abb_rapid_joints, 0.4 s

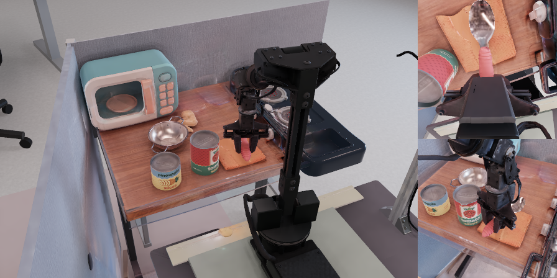R joints -9 0 38 2 54 8, 235 -39 60, -4 1 -100, -34 -94 0, 23. Camera -383 287 641, 73 -28 -63, -36 -93 0
MoveAbsJ [-9.2,0.4,38.3,2.1,53.6,8.2], vmax, fine, tool0;
g_MoveTo 23.2;

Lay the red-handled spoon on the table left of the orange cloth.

MoveAbsJ [5.0,-1.7,25.8,1.1,68.6,55.1], vmax, fine, tool0;
g_MoveTo 0.0;
